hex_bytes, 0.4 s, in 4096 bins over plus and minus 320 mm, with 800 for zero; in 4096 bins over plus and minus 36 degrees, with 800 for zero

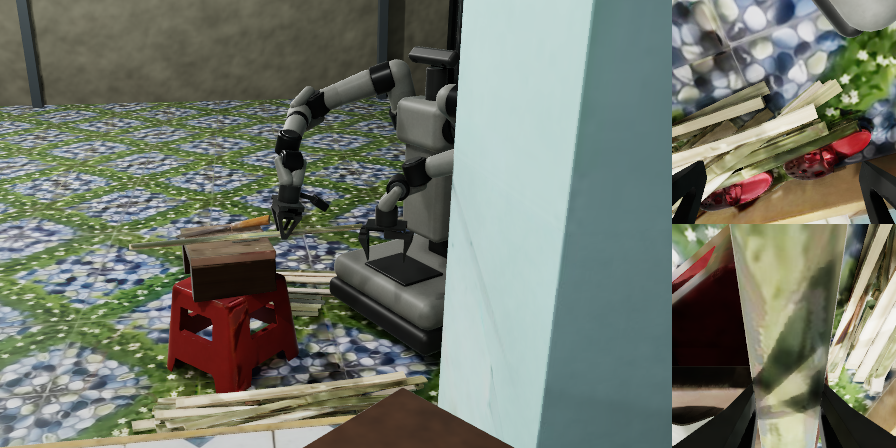R -140 632 1659, -17 98 -6, 33 0 -94, 33. L 129 673 1597, 1 100 -1, 98 -1 -18, 89. Camera 1032, 0 34 94, 100 0 0

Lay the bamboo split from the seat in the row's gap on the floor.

7F68077F8800800800FFF800800800800800800020
